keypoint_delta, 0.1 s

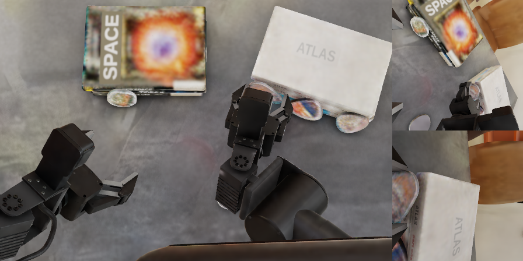R 127 865 261, 31 50 81, 95 -11 -29, 67. L -129 740 127, 48 70 52, 74 0 -68, 88. Camera 911, 0 98 22, 100 0 0

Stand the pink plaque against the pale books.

R500504500513498497488501505 L500500500503500497497500503
